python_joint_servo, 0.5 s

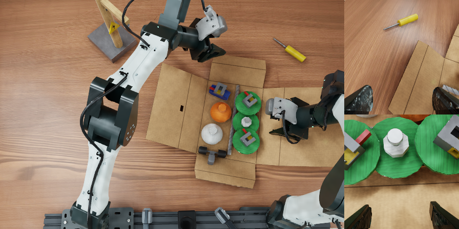R joints -20 95 57 -58 -31 -101, 266 -257 63, 11 54 -83, 98 -20 0, 57. L joints -25 138 116 -26 47 35, 493 -103 130, 13 -84 -53, -98 -18 5, 51. Camera 20 2 890, 32 4 -95, -1 -100 -5
right.servo_j([-0.357, 1.664, 1.002, -1.016, -0.546, -1.766])
right.gripper.move(0.057)
left.servo_j([-0.434, 2.403, 2.024, -0.455, 0.824, 0.609])
left.gripper.move(0.051)

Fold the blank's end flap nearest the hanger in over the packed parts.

right.servo_j([-0.352, 1.672, 0.994, -1.013, -0.551, -1.773])
left.servo_j([-0.340, 2.642, 2.206, -0.577, 1.047, 0.929])
left.gripper.move(0.007)
